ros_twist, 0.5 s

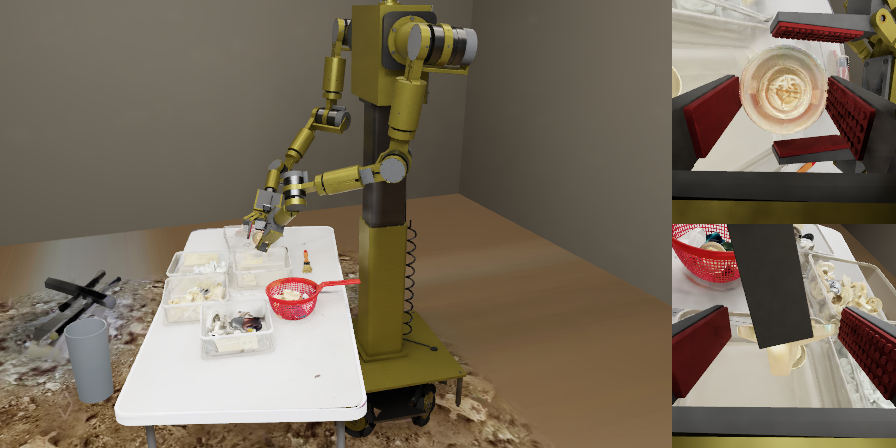R 442 12 149, 30 81 -50, 95 -21 23, 73. L 441 16 152, 21 -79 -58, -32 -61 72, 58. Base. Camera 668 1883 884, -24 -91 -34, -97 25 0

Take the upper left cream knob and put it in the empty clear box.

right_twist: {linear: {x: 0.001, y: 0.000, z: 0.001}, angular: {x: 0.00, y: 0.00, z: 0.00}}
right_gripper: {position: 0.057}
left_twist: {linear: {x: 0.000, y: 0.000, z: 0.000}, angular: {x: 0.00, y: -0.01, z: 0.00}}
left_gripper: {position: 0.053}
cmd_vel: {linear: {x: 0.000, y: 0.000}, angular: {z: 0.000}}
